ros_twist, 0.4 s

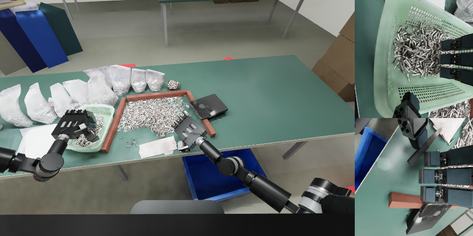R 524 -54 42, 17 -36 -92, -98 -1 -18, 10, tips -111 -72 125, -93 -90 114, -64 -102 117, -43 -122 111. L 534 435 77, -7 -11 -99, 76 64 -12, 78, tips -111 56 138, -132 142 137, -108 162 136, -83 181 128. Base. Camera 43 0 808, 63 0 -77, 0 -100 0

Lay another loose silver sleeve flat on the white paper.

right_twist: {linear: {x: 0.000, y: 0.000, z: 0.000}, angular: {x: 0.00, y: 0.00, z: 0.00}}
right_gripper: {position: 0.009}
right_thumb: {thumb_x: 0.000, thumb_y: 0.000, thumb_z: 0.000}
right_index: {index_x: 0.000, index_y: 0.000, index_z: 0.000}
right_middle: {middle_x: 0.000, middle_y: 0.000, middle_z: 0.000}
right_ring: {ring_x: 0.000, ring_y: 0.000, ring_z: 0.000}
left_twist: {linear: {x: -0.060, y: -0.068, z: 0.125}, angular: {x: 0.04, y: 0.03, z: 0.13}}
left_gripper: {position: 0.084}
left_thumb: {thumb_x: 0.000, thumb_y: -0.004, thumb_z: 0.002}
left_index: {index_x: -0.010, index_y: 0.011, index_z: -0.001}
left_middle: {middle_x: -0.012, middle_y: 0.015, middle_z: -0.001}
left_ring: {ring_x: -0.009, ring_y: 0.012, ring_z: -0.001}
cmd_vel: {linear: {x: 0.000, y: 0.000}, angular: {z: 0.003}}
